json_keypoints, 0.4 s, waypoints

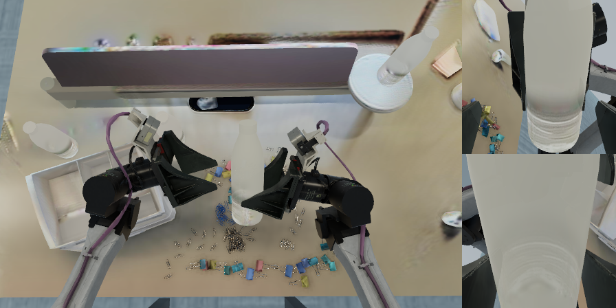R 399 -42 354, 14 98 13, 66 1 -75, 59. L 437 32 368, 24 -95 19, -66 -2 75, 87. Camera 316 -3 1002, 24 -1 -97, 0 -100 1
{"right": {"points": [382.8, -159.6, 338.4, 373.3, -42.2, 384.1, 425.4, -41.5, 324.5]}, "left": {"points": [408.9, 147.0, 345.8, 401.9, 31.6, 408.1, 472.5, 33.4, 328.0]}}

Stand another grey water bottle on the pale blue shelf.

{"right": {"points": [408.0, -239.0, 310.5, 441.9, -124.2, 342.0, 485.4, -142.6, 303.9]}, "left": {"points": [446.6, 294.4, 341.1, 448.3, 170.8, 385.6, 529.3, 194.5, 319.9]}}
